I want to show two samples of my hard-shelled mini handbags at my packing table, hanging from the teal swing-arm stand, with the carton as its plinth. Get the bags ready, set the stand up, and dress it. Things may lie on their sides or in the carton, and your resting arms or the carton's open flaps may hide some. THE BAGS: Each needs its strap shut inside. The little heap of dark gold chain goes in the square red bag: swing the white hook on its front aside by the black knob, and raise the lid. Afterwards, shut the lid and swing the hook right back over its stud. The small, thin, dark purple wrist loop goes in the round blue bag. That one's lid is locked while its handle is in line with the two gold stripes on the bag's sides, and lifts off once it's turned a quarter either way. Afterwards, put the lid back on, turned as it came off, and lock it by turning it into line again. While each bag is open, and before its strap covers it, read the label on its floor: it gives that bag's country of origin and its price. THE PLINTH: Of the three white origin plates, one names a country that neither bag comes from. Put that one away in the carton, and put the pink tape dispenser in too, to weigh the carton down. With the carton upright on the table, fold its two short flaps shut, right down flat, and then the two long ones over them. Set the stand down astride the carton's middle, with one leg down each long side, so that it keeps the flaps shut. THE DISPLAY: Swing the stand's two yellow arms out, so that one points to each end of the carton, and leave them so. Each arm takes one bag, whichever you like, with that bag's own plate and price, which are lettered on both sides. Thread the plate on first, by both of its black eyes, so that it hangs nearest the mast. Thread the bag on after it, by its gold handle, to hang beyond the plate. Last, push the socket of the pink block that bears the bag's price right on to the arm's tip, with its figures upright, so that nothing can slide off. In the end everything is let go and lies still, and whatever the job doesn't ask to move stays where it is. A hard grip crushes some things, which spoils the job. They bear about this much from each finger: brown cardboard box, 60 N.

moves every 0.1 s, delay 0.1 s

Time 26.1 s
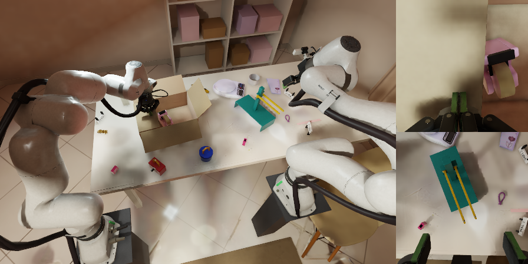C554 R613677446488589543597500526085e636630299 L434739454504600501595496532000e393622352

L500505501
L500505500
L500505499
L500505499
L500505499
L500505499
L500505499
L500505499
L500505499
L500505499
L501490490500504499514
L503475482500507500506
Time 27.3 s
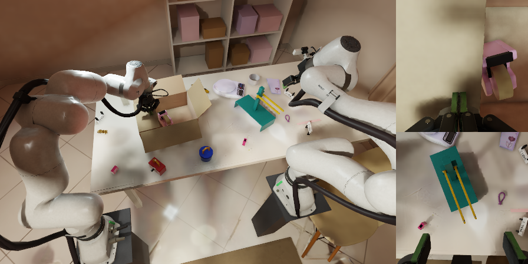C554 R613677446488589543597500526085e636630299 L434739454504600501594495533001e393622352

L505475466500513500517
L506476452499518501508
L504480441499520501511
L502485434499521501515
L501488432499521500513
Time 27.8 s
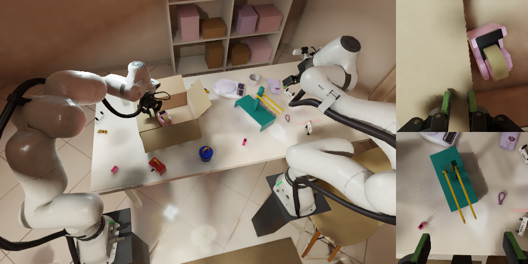C554 R613677446488589543597500526085e636630299 L438736447503600501598496518021e394618347

L500489434500521500510
L499491435500521500512
L499492435500521500511
L498493437500520500508
L498495437500520501507
